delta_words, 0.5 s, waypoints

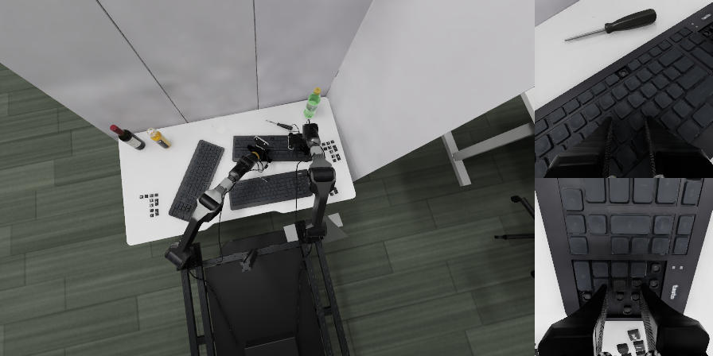R 189 1196 421, 0 100 -3, -2 3 100, 31. L -15 1205 412, 38 75 55, 82 0 -57, 32. Camera 1230, 0 98 21, 100 0 0

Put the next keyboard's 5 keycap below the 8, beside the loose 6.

R down 13 near 4 tipaway 0 open 1 L left 3 down 7 near 2 tipnear 1 tipleft 1 close 1
